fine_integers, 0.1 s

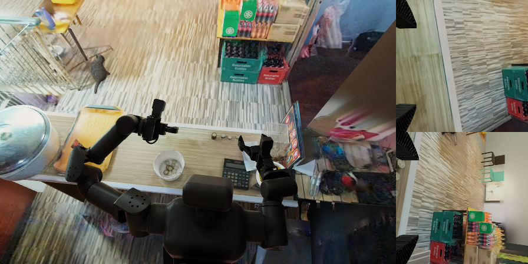R 466 -211 190, 91 18 -36, 19 -98 -2, 104. L 476 230 199, 55 -11 -83, -20 -98 0, 105. Camera -113 21 1192, 50 3 -87, 8 -100 0
46586,-21103,19003,-24828,-2129,-16976,10437,47634,22951,19922,29296,-2868,9061,10462

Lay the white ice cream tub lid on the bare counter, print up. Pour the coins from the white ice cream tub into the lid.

46084,-21983,19444,-25871,-2052,-15856,9466,47115,23367,19638,29111,-3470,9008,9758
